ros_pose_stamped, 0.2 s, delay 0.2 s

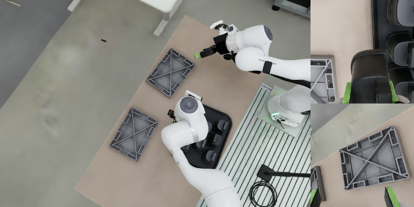R 556 -297 251, 63 36 -69, -23 -77 -60, 88. L 473 32 182, 0 1 -100, -99 -13 0, 46. Camera 465 289 1528, 11 -19 -97, -86 -51 0
right_pose: {position: {x: 0.5560, y: -0.2969, z: 0.2505}, orientation: {x: -0.895, y: 0.213, z: -0.286, w: 0.268}}
right_gripper: {position: 0.0876}
left_pose: {position: {x: 0.4726, y: 0.0321, z: 0.1817}, orientation: {x: -0.751, y: 0.660, z: 0.001, w: 0.003}}
left_gripper: {position: 0.0459}

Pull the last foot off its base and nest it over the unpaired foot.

right_pose: {position: {x: 0.5554, y: -0.3001, z: 0.2490}, orientation: {x: -0.894, y: 0.215, z: -0.285, w: 0.271}}
right_gripper: {position: 0.0872}
left_pose: {position: {x: 0.4758, y: 0.0325, z: 0.1822}, orientation: {x: -0.753, y: 0.658, z: 0.001, w: -0.001}}
left_gripper: {position: 0.0052}
